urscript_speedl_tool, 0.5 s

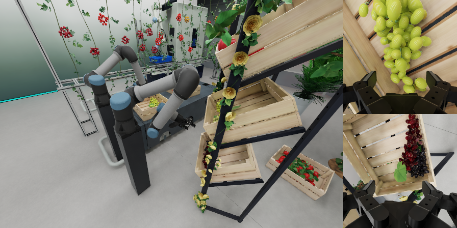R 158 613 742, 80 59 -7, -47 70 53, 84. L -258 737 1554, 36 93 2, -93 36 0, 85. Camera 835, 1 55 83, 100 -1 0

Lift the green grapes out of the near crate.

speedl(in_tool([0.000, 0.000, 0.000, 0.00, 0.00, 0.00]), a=5) # right
rq_move(1) # right
speedl(in_tool([0.005, 0.003, 0.039, 0.01, 0.00, 0.01]), a=5) # left
rq_move(0) # left
